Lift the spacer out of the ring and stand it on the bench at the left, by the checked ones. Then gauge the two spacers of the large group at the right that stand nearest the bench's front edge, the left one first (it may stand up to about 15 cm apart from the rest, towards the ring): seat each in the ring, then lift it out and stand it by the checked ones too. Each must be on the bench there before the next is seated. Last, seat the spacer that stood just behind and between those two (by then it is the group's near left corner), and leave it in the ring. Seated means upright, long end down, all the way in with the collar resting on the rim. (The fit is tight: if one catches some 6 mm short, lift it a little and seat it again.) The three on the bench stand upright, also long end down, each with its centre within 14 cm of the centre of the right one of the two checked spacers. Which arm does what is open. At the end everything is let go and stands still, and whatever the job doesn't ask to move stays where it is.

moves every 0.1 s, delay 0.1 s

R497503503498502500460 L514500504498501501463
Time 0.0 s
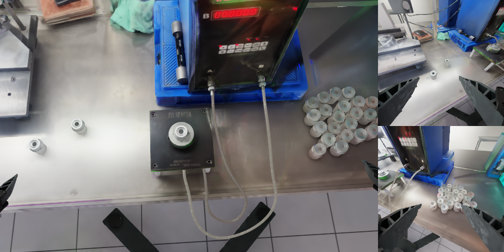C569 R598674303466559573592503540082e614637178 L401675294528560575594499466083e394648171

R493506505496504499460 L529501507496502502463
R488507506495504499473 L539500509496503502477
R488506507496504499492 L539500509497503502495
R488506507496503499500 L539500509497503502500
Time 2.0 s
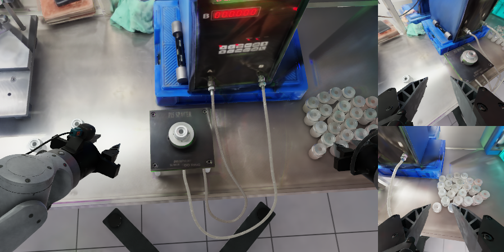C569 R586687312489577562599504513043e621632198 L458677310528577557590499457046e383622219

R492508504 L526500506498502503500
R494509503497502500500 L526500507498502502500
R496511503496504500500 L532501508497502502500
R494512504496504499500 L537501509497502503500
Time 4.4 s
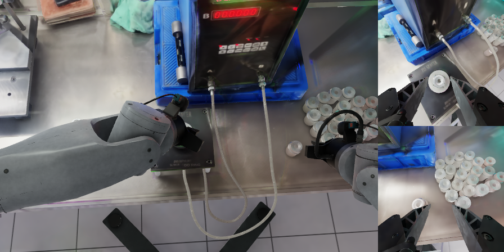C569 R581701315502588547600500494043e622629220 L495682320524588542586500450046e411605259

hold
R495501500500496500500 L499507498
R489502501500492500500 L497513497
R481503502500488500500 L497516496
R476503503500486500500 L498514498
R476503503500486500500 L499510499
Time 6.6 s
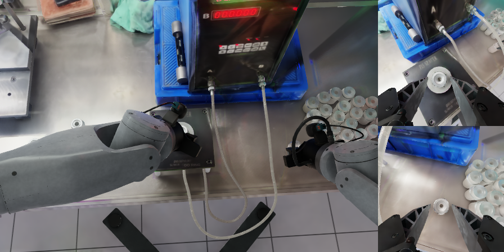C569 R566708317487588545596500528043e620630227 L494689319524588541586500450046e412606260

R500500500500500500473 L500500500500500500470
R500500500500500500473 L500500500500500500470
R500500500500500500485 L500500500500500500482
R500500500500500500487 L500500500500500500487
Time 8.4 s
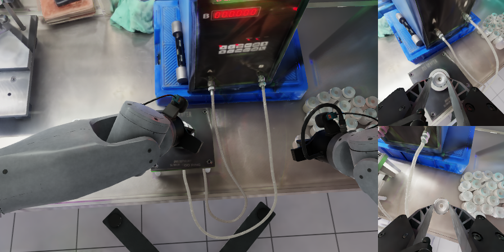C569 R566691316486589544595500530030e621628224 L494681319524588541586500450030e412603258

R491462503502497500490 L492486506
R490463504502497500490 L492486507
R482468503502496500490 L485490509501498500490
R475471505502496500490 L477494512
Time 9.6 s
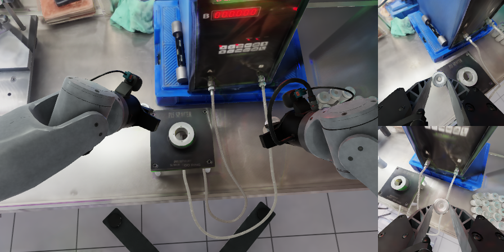C569 R544670317480588543592501540030e616618238 L473677328522588542589499454030e402604250

R477498501500497499490 L475500511501497500490
R477500501500497499490 L476502510500497500490
R472499503501497500490 L471502513e496497493
R466500502500496500490 L462503516500496500490e496496492
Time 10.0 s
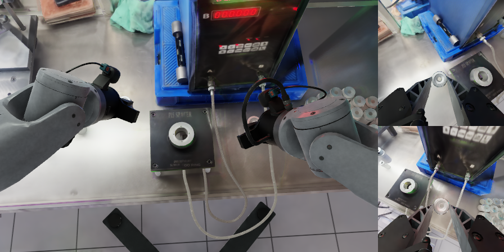C569 R531670318479588542590500544030e610613246 L461678333521588543590500457030e399606246

R478500502 L474500511501496500490
R477500502500498500490e485486514 L476505511501497500490
R471500502501497500490e481484517 L473511513501498500490
R465498502501496499490 L465516514500496500490e499501499
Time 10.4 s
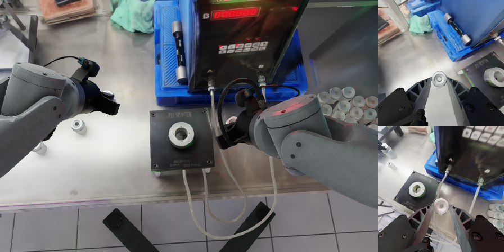C569 R521671318477588541588501547030e605609253 L450679337520588544591500459029e397606244

R478498502 L478510508500497500490e502495500
R478499502501497499490 L482515507500497501490
R471500503501497500490 L486523508
R464501502500496500490 L480533507499497501490
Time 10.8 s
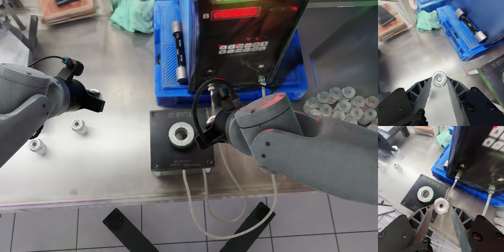C569 R511671318476588541586500550030e597606259 L441686341519588545593499463029e397606245

R477500501 L487521504
R480503501 L494519502500498500490
R480506502500498500490 L498521503501498500490
R479508500500497500490 L496525501
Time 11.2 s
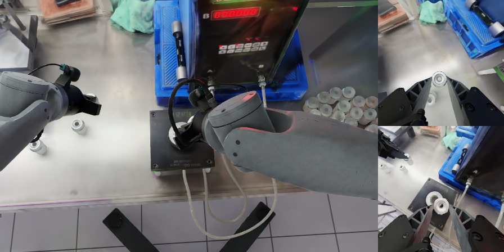C569 R501672319475588540585500553030e590604264 L437695342517588545594499466029e397610247

R485505500 L497517501500498500490
R490506500500498501490 L498513501
R493506501 L499511501
R495507501 L498511501500499501490
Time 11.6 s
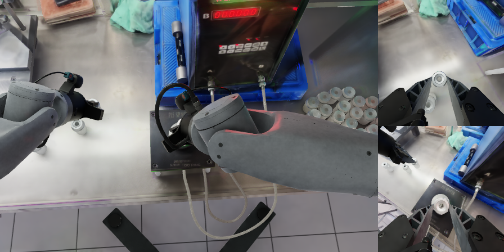C569 R496675319474588539583500555030e586605267 L437702342516588545595499467029e398612248

R496506501500499500490 L498509501
R497505500 L499507501500498500490
R497504500 L499505501
R498504501 L498504501e504496503
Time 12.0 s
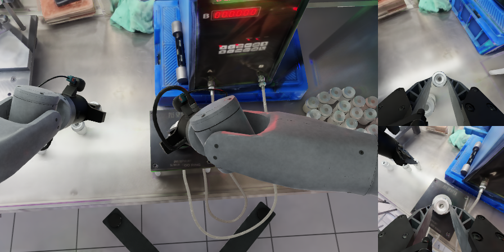C569 R495677319473588538583500556030e585607268 L437706342515588545595499469029e398613250

R499504501 L499504502e504496503
R499504500 L498504502
R499503500 L499503502
L499502501
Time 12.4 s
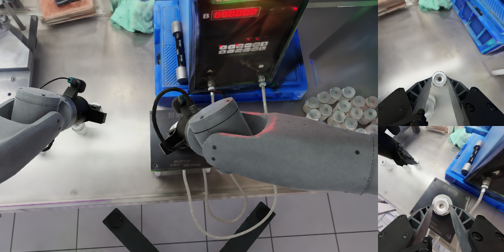C569 R494679319473588539583500556030e585607269 L437708342515588545595499469029e399613250

hold
hold
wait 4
R500501501 L500500500500500501517
R501502503 L500500500500500500517
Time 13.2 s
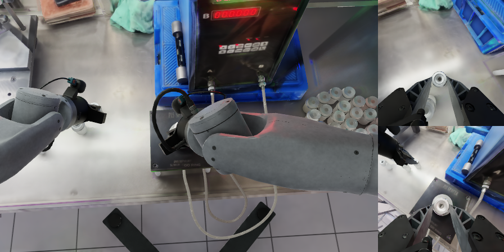C569 R494679319473588539583500556030e585607269 L436708342515588545595499469029e399613251

R502503502 L500500499500500500512
R502503502
R502504501 L500494500
R501505501 L500488500
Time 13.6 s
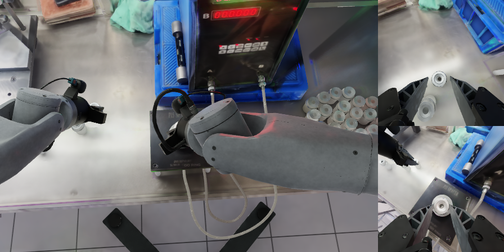C569 R494680319473588539582500557030e585608269 L436708342515588545595500469045e399613250

R501505501 L500479501
R501505501 L500476501
R501504501 L500481501
R501506500 L500486500
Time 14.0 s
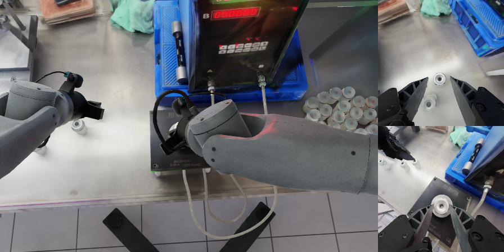C569 R494682320473588539583500557030e585609269 L436702342515588545595500469045e399610249

R501507500 L500487499
R501506499 L500490501
R501507499 L500496501
R500509499
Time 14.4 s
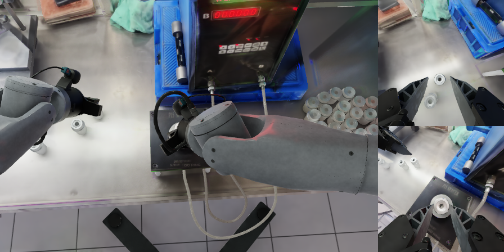C569 R494684320473588539583500556030e585610270 L436697343515588546595500469045e398609248

R500510499
R500506499
R501505499
R501505499
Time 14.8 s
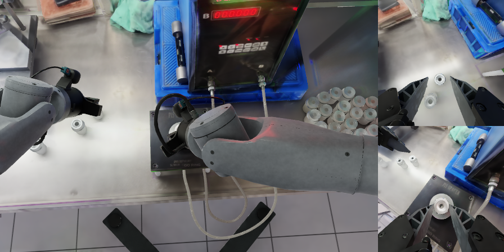C569 R494686320473588539583500556030e584611270 L436697343515588546595500469045e398609248

R501507499
R500507499
R500507499
R500505499
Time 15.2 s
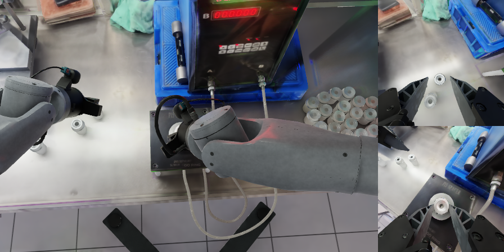C569 R494688320473588539583500556030e584612271 L436697342515588545595500469045e398609248

R501503499
R500501499
hold
hold
R501501499500499500514
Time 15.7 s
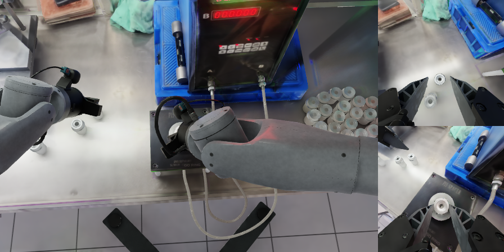C569 R494689320473588539583500556030e584612271 L436697342515588546595500469045e398609248

R501501499500499500513
R501501500500500499510
hold
hold
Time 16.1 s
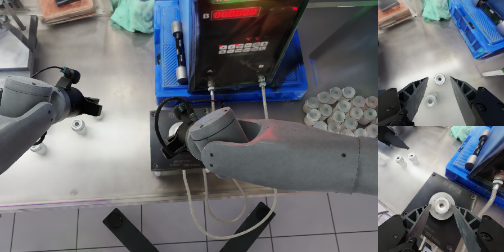C569 R494689319473588539582500557041e584612271 L436697342515588546595500469045e398609248

hold
hold
R501491501
R501483500
R508473501501502501500
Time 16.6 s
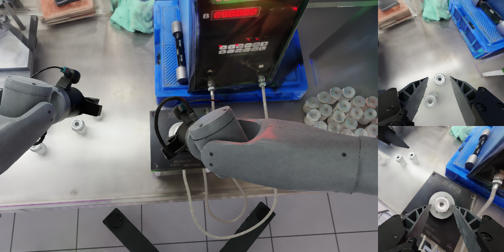C569 R495687319474589538582500557042e585611270 L436697342515588546595500469045e398609248

R515468500501503501500
R512478501
R519489501501502500500 L504497498
R530497498500503500500 L507494497500501500500
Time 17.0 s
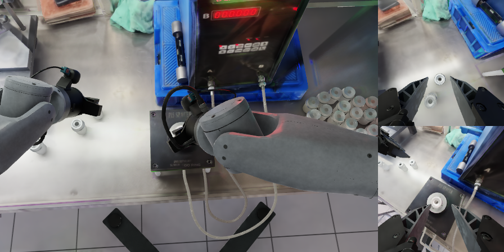C569 R499678320474588540584500554042e589608266 L436697342515588545595500470045e398609247

R537496499500504500500 L509492497500502500500
R524497498 L506495498
R524498499500503500500 L508493497501502500500
R530500497500503500500 L512490495
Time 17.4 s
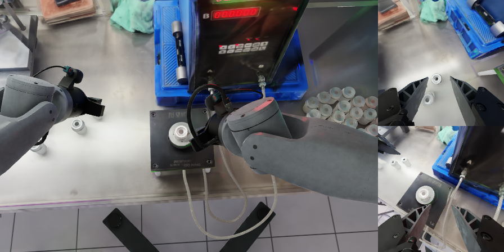C569 R510677320476588540586500551042e596608261 L439695341515588545595500468045e398608247

R538500498500504501500 L515487495500502500500
R524500498 L510491497
R524500499500502500500 L512490496
R530500497500502500500 L516488493500502501500
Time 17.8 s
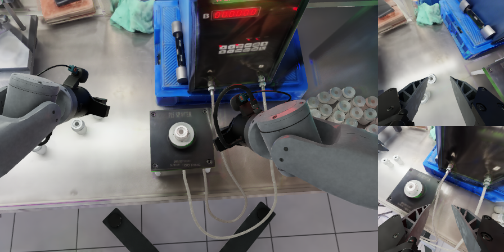C569 R522678319477588541588500548042e605611253 L443691339516588545594499467045e398606246

R538500498500504501500 L521484493501504500500
R524500498500503501500 L514489496
R524500498500503500500e510501482 L514491495e506489500
R530501498500503500500e512503477 L518491492500502501500e508487501
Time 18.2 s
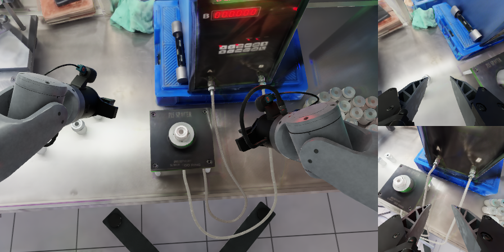C569 R533678319478588542589501545042e611614246 L448686337518588545593499464045e399604246

R538499499501504500500 L521488491500503501500
R524499499 L513493494
R523500498500503501500 L514494495501502501500
R530500497 L519494492
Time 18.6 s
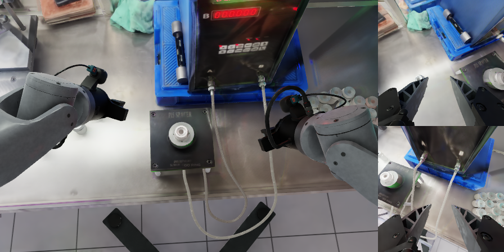C569 R546678319481588543591500542042e616617237 L455683334518588544593499462045e401600246

R537500498500504500500 L525492491500503500500
R525500500500504501500 L516494495
R524500499501503501500 L515496494501502501500
R531500498500503500500 L520498491501502501500
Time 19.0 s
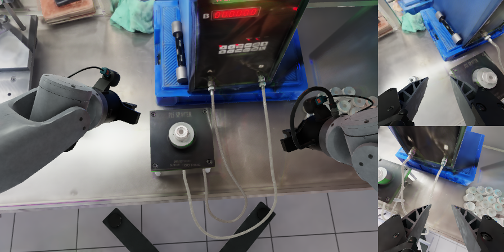C569 R557679318482588543592500539042e619621229 L462680332519588544592499461045e403598247

R538500498500504501500 L526497490500503500500
R524499500501503501500 L516498494
R524497501501504500500 L516498494501502500500
R530498500501503500500 L520499492501502500500
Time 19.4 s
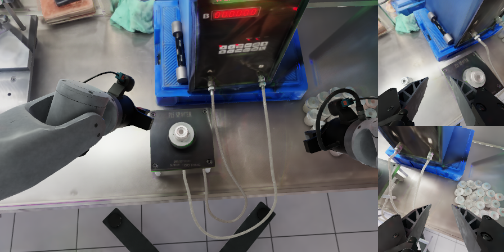C569 R568680317483589543593500535042e621624222 L469680329520588543591499459045e406596248

R540496501502504500500 L525499490500503500500
R531492504503503500500e500487484 L516500494
R534499503503504501500e500487483 L516500493501502501500
R539504503503505500500 L520501491500502501500
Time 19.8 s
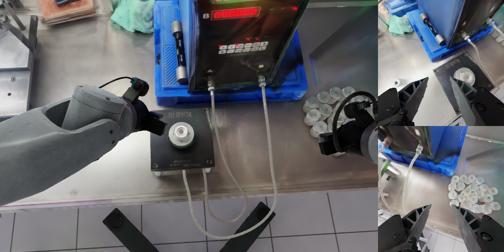C569 R578683316484589543594501533042e621620218 L476679326521588543590499457045e408595250

R540508502502505500500 L525501489500503500500
R526504500501503499500e494470496 L516501494
R517513500500503499500e495477502 L515502492500502501500
R517523498499503498500 L517502492500502501500
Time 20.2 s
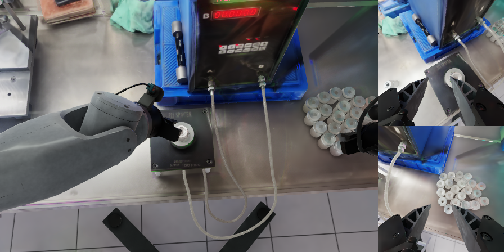C569 R589685318485588546596501528042e620613214 L484679323522588542589500455045e412593252

R516527496499503499500 L519502491
R508516498 L512502495
R504513499 L510503496500502500500
R502513501500501500500e499499505 L509503496
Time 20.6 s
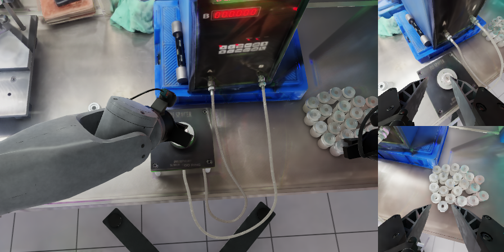C569 R594693317488588546597500525042e620611215 L489680321522588542588500453045e415592254

R502514499e499498506 L509503496
R503512498499502499500 L508503496500502500500
R503509500 L507503496
R499505501 L505502497
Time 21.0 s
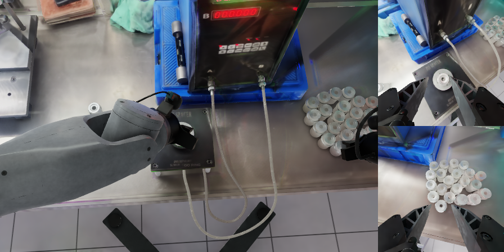C569 R595698317489588546597500523042e620612217 L492681320523588542588500452045e416592255

R500504501 L504502498
R500504500501501500500 L503503499
R500505500 L503504498
R499505499 L503504498
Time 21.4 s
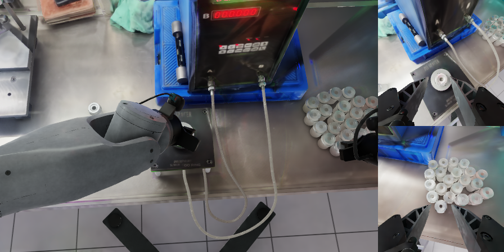C569 R595700317490588546598500522042e620613217 L493681320524588541587499451045e417592256

R499505500500501501500 L503504498500501500500
R499504500 L503503499
R500502501 L502502499
L502501499
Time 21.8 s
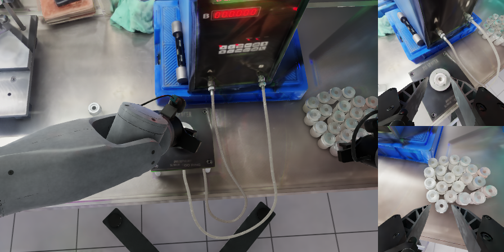C569 R595702317489588546598500521042e620614217 L493682319524588541587499451045e417593256

Re499496502
Re499495502
hold
hold
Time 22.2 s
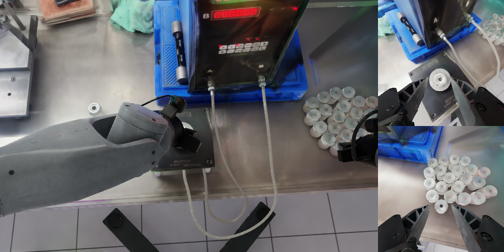C569 R595702317490588546598500521042e620614218 L494682319524588541587499451045e417593256

hold
hold
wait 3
R500505499 L500505500
R500510499 L500508500
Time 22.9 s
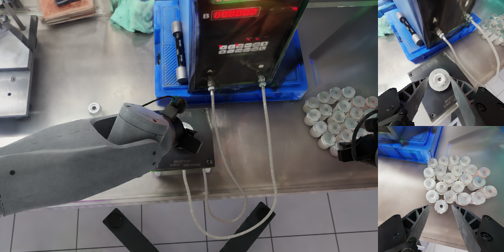C569 R595702317490588546598500521042e620614218 L494683319524588541587499450045e417593256

R500511498 L500509499
R499509499 L499509499
R500507500 L499508499
R500507500 L499507499
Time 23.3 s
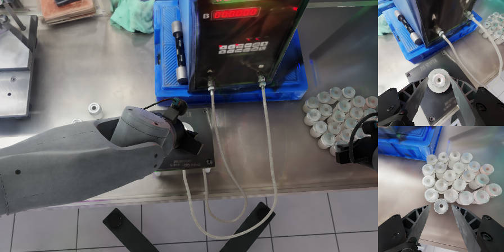C569 R595705317490588546598500521042e621616218 L494685319524588542587499450045e417594257

R500506500 L499507500
R500505500 L498506500
R500505500 L498505500
R500505499 L499505500
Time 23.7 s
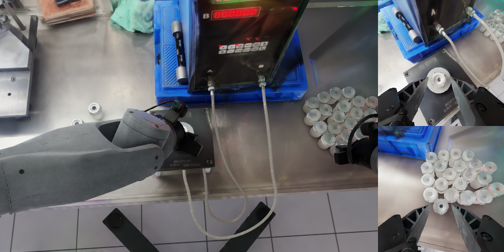C569 R595707317489588547598500521042e621618218 L494687319524588541587500450045e418595258

R499504499 L499504500
R500502499 L499503500
R500501500500500500475 L499501500500500500471
R500501500500500499475 L499501500500500500471
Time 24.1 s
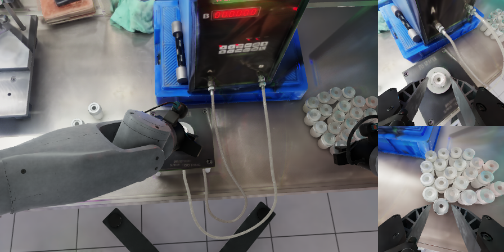C569 R595708317489588546598501521042e621619218 L494688319524588541587499450045e418595259

R500500500500500499485 L499501500500500500483
R499500499500500500487 L499501499500500500487
R499500499500500500487 L499501499499500500487
R499500499499500500487 L499501499499500500487
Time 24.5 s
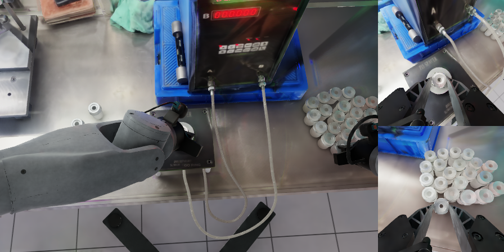C569 R595708317490588547598500521030e621619218 L494688319524588542587500450030e418595259

hold
hold
hold
hold
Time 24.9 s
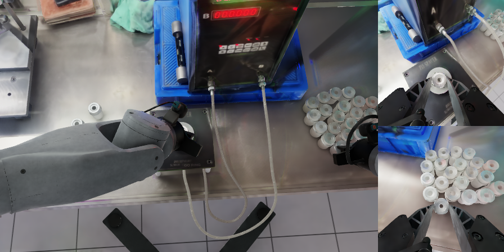C569 R595708317490588546598500521030e621619218 L494688319524588542587500450030e418595258

R500492500 L500495501
R500484500 L501489502
R501470502 L502484503
R501463502 L503480504
R502473502 L503485504
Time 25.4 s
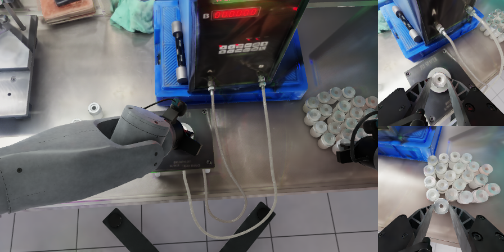C569 R595701316489589545598501520030e620613218 L494686319524589540587499450030e418594258

R500473502501498499490 L502486504
R497468500500497500490 L502485504
R498459503501496499490e489470495 L502482504
R499473503502497499490e491476498 L502487504
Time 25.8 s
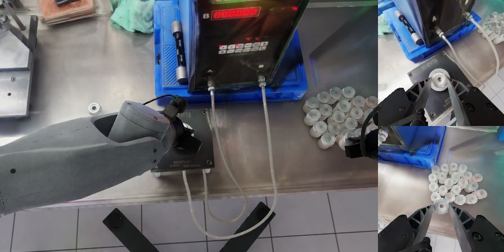C569 R594690316488588545597502523030e618605216 L494682319524589540587499450030e417592256

R493476502501498498490 L500488505
R483474500500497499490 L497487505
R478467503501496499490 L496485506
R473475503501496499490e488478504 L490487507
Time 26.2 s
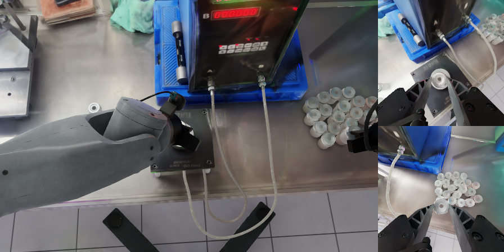C569 R589679317487588545596501527030e615597215 L493679319524589540587499450030e416591255

R467484503501496499490e487478509 L485490508502498499490
R466490501500496499490 L481492508502497500490
R479494501 L488494505
R478498501500497499490 L484496507
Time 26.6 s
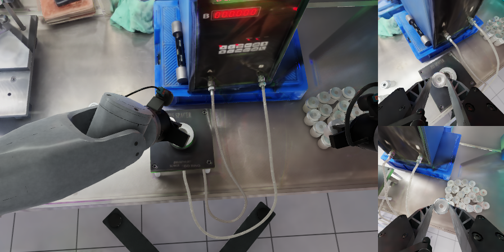C569 R578673317485588545595500531030e611591218 L487677320523589540588499452030e412592251

R469501502500497499490e489487515 L476498508502498500490
R461501501500496500490e487485518 L470498509501496499490
R477502499499497499490 L482497507
R477501500499497499490 L482497508
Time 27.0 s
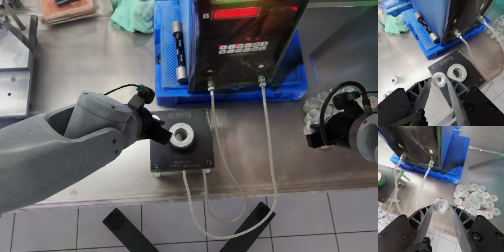C569 R566673318483588545594500534030e607587223 L478677321522589541589499454030e407594248

R469500502500497499490 L476497509502498500490
R462501502500495499490 L470497510502496500490
R477502500499496499490 L482496507
R477502500500497499490 L482497508
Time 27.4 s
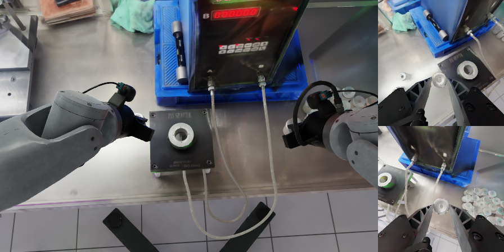C569 R555673318482588544592500538030e603584228 L469678323521588542590499456030e402596244

R469501501500497500490 L476497509502498500490
R462501501500496500490 L469498511501496500490
R477502501500497499490 L481497508
R476502500500497499490 L482499508
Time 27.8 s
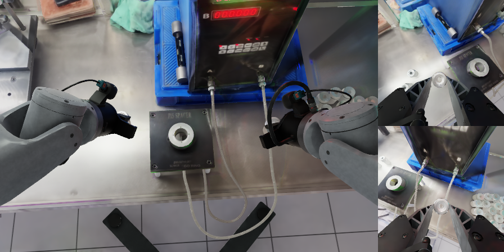C569 R543673319480588544591500541030e598581234 L460679324520589542591499458030e398599241

R469501501500497500490e487497518 L477502508502498500490
R462501501500495499490e483497521 L470505510502496500490
R476501501500497499490 L482503507
R476501502500497500490 L485507506e499499497
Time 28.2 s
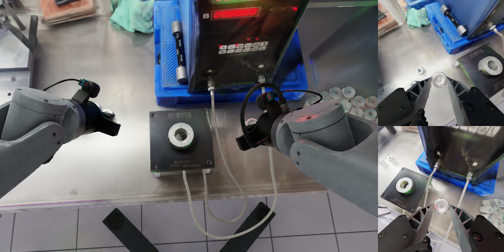C569 R532674318479588543589500545030e592579240 L451681326519588543592500460030e395601238

R469500503500497500490 L482513507501498500490e499500498
R462500503500496499490 L476517508501497501490
R476500502500497499490 L486509506
R476501502500497500490 L491513505501498499490
